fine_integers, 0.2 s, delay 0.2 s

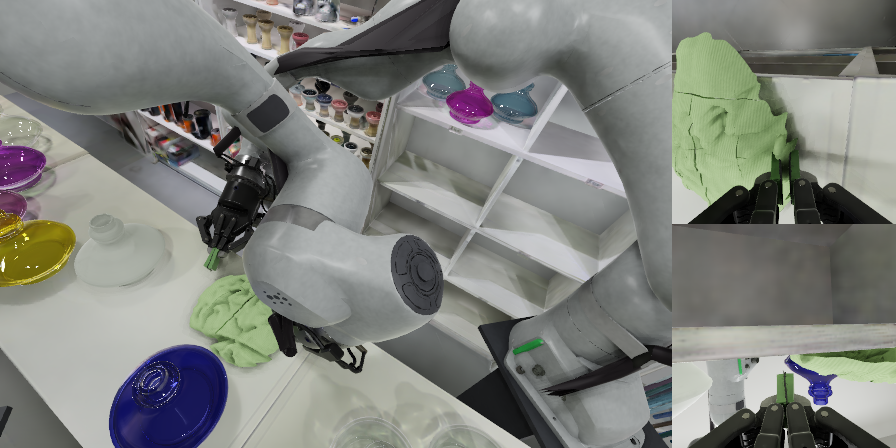R 267 111 36, -82 41 -40, -46 -89 1, 0. L 116 -19 18, 30 29 -91, -64 -64 -42, 9. Camera -112 2 538, 65 -21 -72, -20 -97 10
26682,11138,3618,-23704,5794,15548,19,11602,-1863,1817,-25245,10471,-2437,922

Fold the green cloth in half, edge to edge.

26850,11277,1550,-23861,5684,15498,17,11630,-1764,2887,-25243,10497,-2328,0
